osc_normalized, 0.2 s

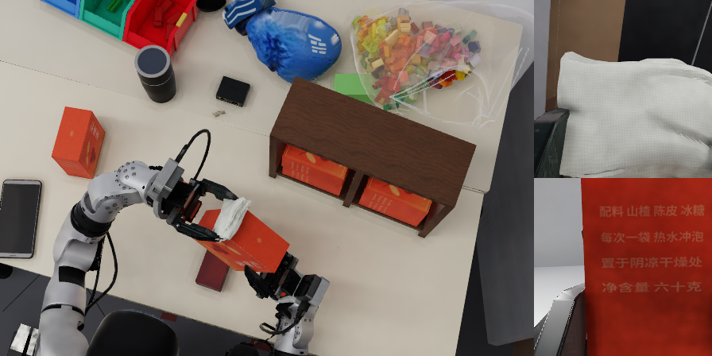R 250 -98 240, 20 54 82, 98 -18 -13, 49. L 270 -48 343, -13 -96 25, -98 17 13, 55. Camera 42 -174 1392, 28 8 -96, 30 -95 0

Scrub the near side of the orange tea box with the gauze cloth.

[0.000, 0.000, 0.000, -0.004, -0.009, 0.009, 0.82, 0.001, 0.097, -0.141, 0.000, 0.009, 0.001, 0.64]
